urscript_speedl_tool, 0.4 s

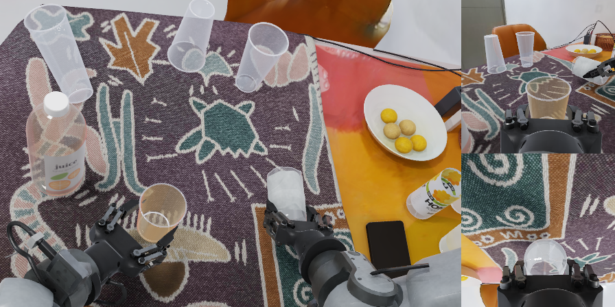R 321 787 371, -3 64 77, -100 0 -4, 62. L 100 765 317, 59 39 71, 77 0 -64, 65. Camera 845, 24 84 49, 96 -27 0

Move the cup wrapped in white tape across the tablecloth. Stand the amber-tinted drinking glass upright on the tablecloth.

speedl(in_tool([0.037, -0.003, 0.036, 0.00, -0.03, 0.01]), a=5) # right
rq_move(89) # right
speedl(in_tool([-0.049, -0.001, 0.022, 0.00, 0.00, 0.00]), a=5) # left
rq_move(78) # left
